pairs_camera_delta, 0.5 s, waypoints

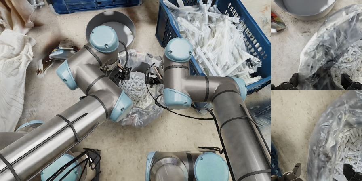R 110 -16 918, -4 32 95, -100 -9 -1, 88. L -100 -43 898, -4 32 95, 99 11 1, 87. Camera 978, -1 -32 -95

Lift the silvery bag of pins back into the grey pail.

R: position x=+0 y=+7 z=+21 rotation rx=+0.5 ry=-0.1 rz=+0.0 grip=-40 | L: position x=+0 y=+12 z=+30 rotation rx=-0.2 ry=-0.3 rz=+0.1 grip=-39
